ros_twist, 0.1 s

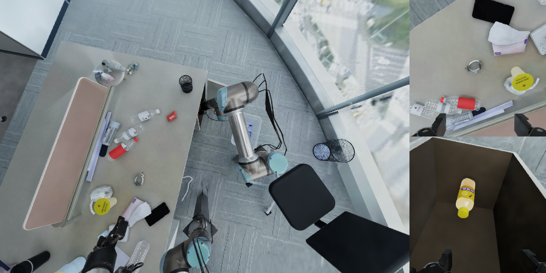R 669 -334 -284, 48 40 -78, -66 75 -2, 88. L 373 370 430, 48 1 -88, -3 100 0, 87. Camera 304 -52 994, 10 -11 -99, -72 -69 0

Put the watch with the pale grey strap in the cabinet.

right_twist: {linear: {x: -0.059, y: -0.004, z: 0.099}, angular: {x: 0.01, y: 0.01, z: 0.06}}
right_gripper: {position: 0.088}
left_twist: {linear: {x: 0.000, y: 0.000, z: 0.000}, angular: {x: 0.00, y: 0.00, z: 0.00}}
left_gripper: {position: 0.087}
